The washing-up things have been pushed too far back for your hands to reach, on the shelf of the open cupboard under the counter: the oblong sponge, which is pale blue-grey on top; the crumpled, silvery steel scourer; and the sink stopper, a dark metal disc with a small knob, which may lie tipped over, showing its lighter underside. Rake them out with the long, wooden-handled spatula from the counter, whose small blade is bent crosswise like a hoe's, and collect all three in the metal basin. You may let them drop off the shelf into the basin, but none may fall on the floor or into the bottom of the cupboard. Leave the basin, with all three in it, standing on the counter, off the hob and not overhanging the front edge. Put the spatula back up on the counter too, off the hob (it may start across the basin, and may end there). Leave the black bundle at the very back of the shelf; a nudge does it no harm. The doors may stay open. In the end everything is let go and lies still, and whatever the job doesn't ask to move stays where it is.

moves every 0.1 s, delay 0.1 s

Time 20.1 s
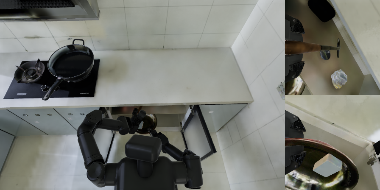C558 R511888384469579553458438567015e572786295 L489823408514557581588530464027e414733338

L495518510493492487490
L495518508493492487490
L495517508493493487490
L494506498495495492490
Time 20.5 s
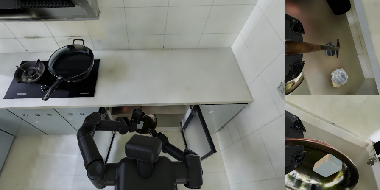C558 R511888384469579554457438566015e573786295 L488829410518562577594511469027e412737336

L493497487495497498490
L497490478495499500490
L499485477495500501490
L498483476495500501490
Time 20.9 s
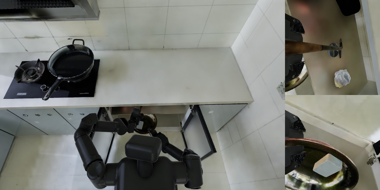C558 R511888384469579553458438566015e573786295 L486828403517567572596506472027e408736334

L498483476495500501490
L498484476496500501490
L499484476496501501490
L499484476495501500490
